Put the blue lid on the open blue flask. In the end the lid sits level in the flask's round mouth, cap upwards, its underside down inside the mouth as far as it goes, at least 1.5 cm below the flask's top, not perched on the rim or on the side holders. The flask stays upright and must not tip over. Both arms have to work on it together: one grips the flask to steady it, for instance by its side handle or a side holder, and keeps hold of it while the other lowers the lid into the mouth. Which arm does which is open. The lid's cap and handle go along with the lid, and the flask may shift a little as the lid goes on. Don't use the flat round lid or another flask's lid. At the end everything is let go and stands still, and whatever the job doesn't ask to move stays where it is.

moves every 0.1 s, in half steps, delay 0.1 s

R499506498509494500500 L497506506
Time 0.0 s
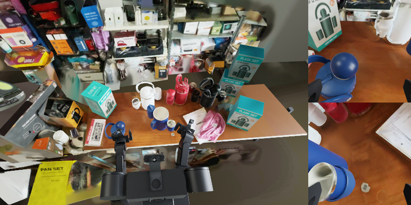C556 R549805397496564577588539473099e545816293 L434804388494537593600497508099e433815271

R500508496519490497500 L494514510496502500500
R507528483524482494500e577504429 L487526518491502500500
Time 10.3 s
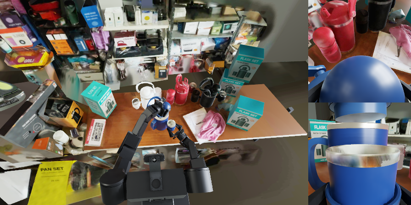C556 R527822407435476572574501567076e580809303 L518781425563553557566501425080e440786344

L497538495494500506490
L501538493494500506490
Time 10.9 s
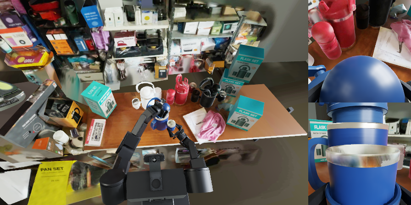C556 R527822407435476572574501567076e580809303 L517783425562554556566502425080e438785344

L501544493493500504490e488500499
L498542496495500507490
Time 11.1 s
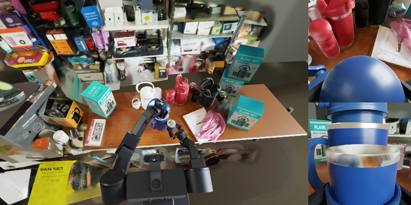C556 R527822407435476572574501567076e580809303 L517786424562555555566501425080e437785344

L500536500494498506490
L498534501494498506490
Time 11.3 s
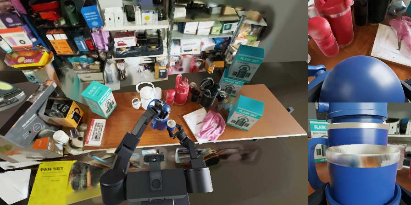C556 R527822407435476572574501567076e580809303 L517787424562556555566501425080e437785344

L499530498494500506490
L499526498496500505490
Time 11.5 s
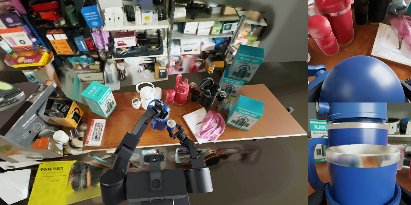C556 R527822407435476572574501568076e580809303 L517788424562556555566501425080e437785344

L499522498
L499524498496500505490
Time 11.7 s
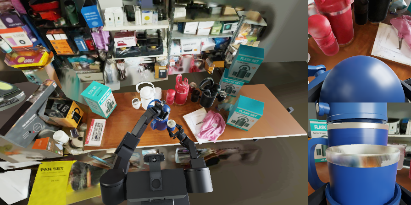C556 R527822407435476572574501568076e580809303 L517788424562556555566501425080e437785344

L499524498496500505490
L499518498
L499512498
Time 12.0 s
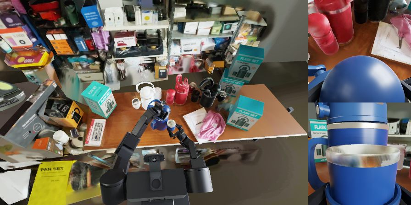C556 R527822407435476572574501568076e580809303 L517789424562557554566500425080e437785344

L499510498
L499510498
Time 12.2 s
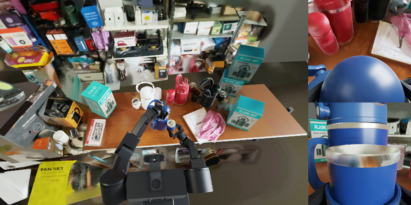C556 R527822407435476572574501568076e580809303 L517789425561557554566501425080e437785344

L501508497
L499506498
L500504500
hold
L500504500
L500504500
hold
R500500500500502500525 L498502501500498500521
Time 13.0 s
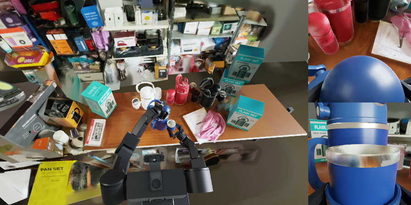C556 R527822407435476572574501568076e580809303 L517789425561557554566501425080e437785344

R500500500500502500525 L498502501500498500521
R499500498500500500521 L500500500499500498518
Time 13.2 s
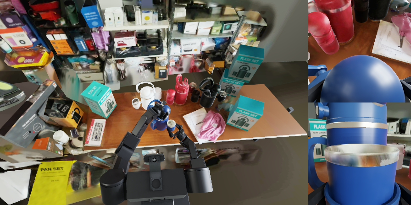C556 R527822407435476572574500567087e580809303 L517790425561558555566501425090e437785344

hold
hold
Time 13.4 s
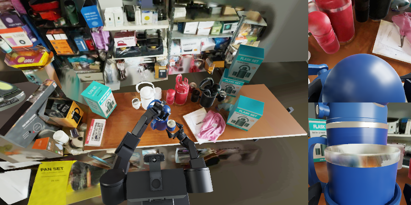C556 R527822407435476572574501567099e580809303 L517790425560558555566501425099e437785344

hold
hold
R516500483 L492480489
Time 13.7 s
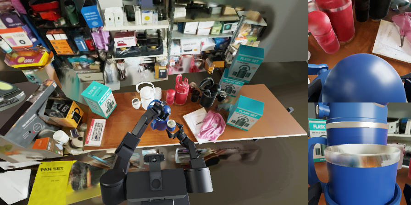C556 R527822407435476572574501567099e580809303 L517790425560558555566501425099e437785344

R530500468 L481464481502500499500
R550504446 L466438471513500491500
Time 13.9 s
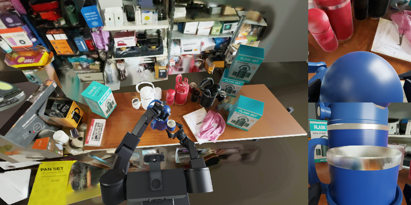C556 R527821406435476572574501567099e581809302 L517789423560559553566500425099e436785344

R570508435 L454432461517500484500
R564504443 L454448461512500484500
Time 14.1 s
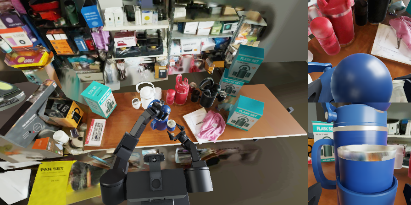C556 R531821400435476572574501567099e583809297 L513782421563554556566501425099e434786342

R549500456 L465456469511500487500
R526496477 L482472483510500493500
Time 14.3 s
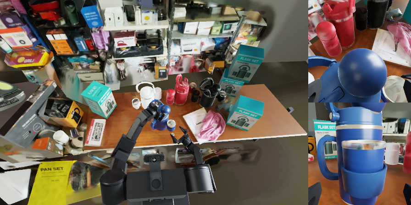C556 R536822395435476572574501567099e587808292 L509778418565549558566501425099e430788339

R515498490 L492490489
R510498497 L494502494
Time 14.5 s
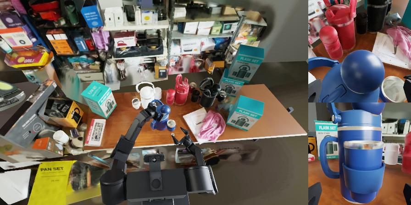C556 R538822394435476572574501567099e588808290 L508776417566547559566501425099e429789338

R512500496 L495502496
R512500496 L495500496
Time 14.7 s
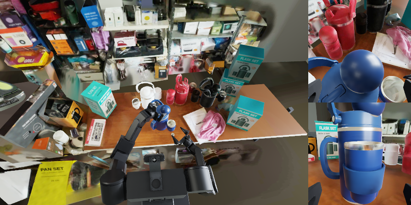C556 R538822394435476572574501567099e588807290 L508776416566547559566501425099e429789338

R510502497 L495502496
R505502497 L495502498
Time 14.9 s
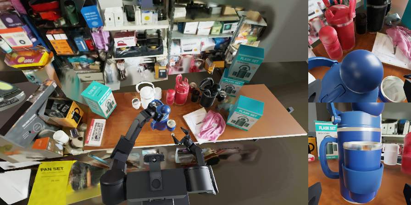C556 R539821393435476572574500567099e589807290 L508776416566546559566501425099e428789338

L496502500
hold
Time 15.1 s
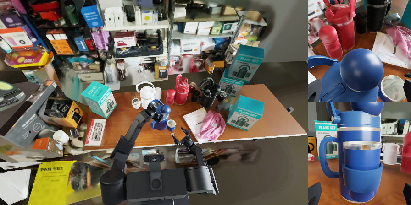C556 R539822393435476572574500567099e589807289 L508776416566546559566501425099e428790337

hold
hold
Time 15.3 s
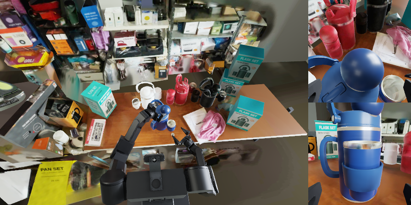C556 R539822393435476572574500567099e589807289 L508776416566546559566501425099e428790337

hold
hold
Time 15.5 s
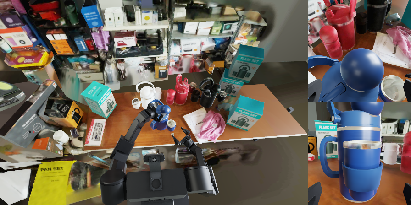C556 R539822393435476572574500567099e589807289 L508776416566546559566501425099e428790337

hold
hold
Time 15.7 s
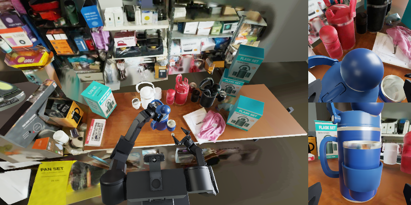C556 R539822393435476572574500567099e589807289 L508776416566546559566501425099e428790337

hold
hold
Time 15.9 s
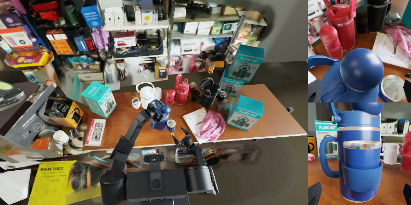C556 R539822393435476572574500567099e589807289 L508776416566546559566501425099e428790337

hold
hold
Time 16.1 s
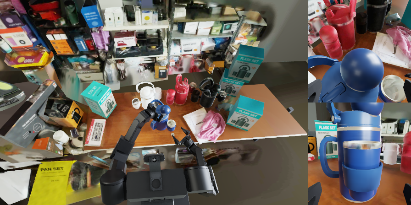C556 R539822393435476572574500567099e589807289 L508776416566546559566501425099e428790337

hold
hold
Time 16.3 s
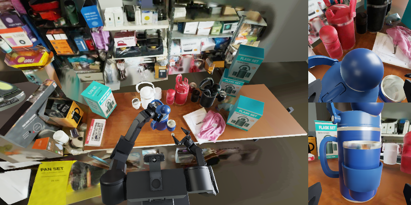C556 R539822393435476572574500567099e589807289 L508776416566546559566501425099e428790337

done
